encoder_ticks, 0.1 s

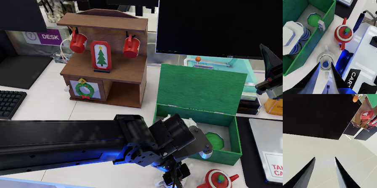R joints -3 62 47 29 -28 163, 370 -241 387, 88 42 20, -33 86 -38, 46. L joints -60 102 73 -33 2 2, 211 -73 92, 21 -42 -88, -89 -46 1, 30. Camera -17 -6 607, 68 8 -72, 12 -99 0
2015,2755,2583,2372,1728,3900,46,1360,3206,2882,1670,2067,2070,30

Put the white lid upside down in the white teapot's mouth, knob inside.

2015,2755,2583,2372,1728,3900,47,1360,3218,2875,1685,2065,2072,31
